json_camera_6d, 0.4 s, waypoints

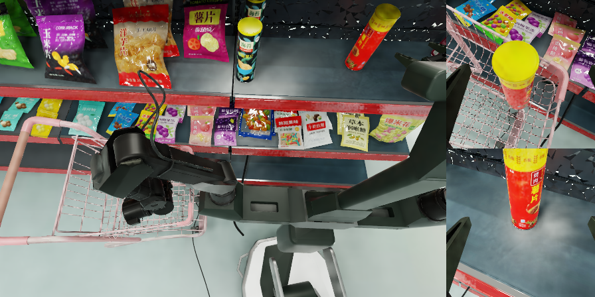R 534 -270 665, -32 -70 65, 94 -30 13, 106. L -216 45 790, -28 -59 76, 92 -40 3, 106. Camera 693, -1 -41 -91
{"right": {"position": [0.534, -0.270, 0.665], "rotation": [-0.103, -0.651, -0.752, 0.943, -0.305, 0.134], "gripper": 0.106}, "left": {"position": [-0.216, 0.045, 0.790], "rotation": [-0.289, -0.703, -0.649, 0.915, -0.402, 0.028], "gripper": 0.106}}

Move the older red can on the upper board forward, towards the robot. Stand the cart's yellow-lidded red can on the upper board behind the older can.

{"right": {"position": [0.530, -0.274, 0.664], "rotation": [-0.112, -0.648, -0.754, 0.940, -0.315, 0.130], "gripper": 0.106}, "left": {"position": [-0.219, 0.052, 0.792], "rotation": [-0.296, -0.681, -0.669, 0.908, -0.418, 0.023], "gripper": 0.106}}
